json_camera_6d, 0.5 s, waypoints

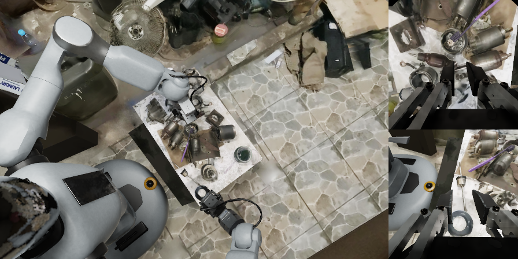R 21 261 1121, -55 -40 73, 70 -69 15, 32. L -40 -52 1182, 8 35 93, -85 51 -12, 21. Camera 1288, 2 -21 -98
{"right": {"position": [0.021, 0.261, 1.121], "rotation": [-0.448, -0.600, -0.663, 0.702, -0.695, 0.154], "gripper": 0.032}, "left": {"position": [-0.040, -0.052, 1.182], "rotation": [0.518, 0.786, -0.337, -0.852, 0.511, -0.117], "gripper": 0.021}}

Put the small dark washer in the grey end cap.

{"done": true}
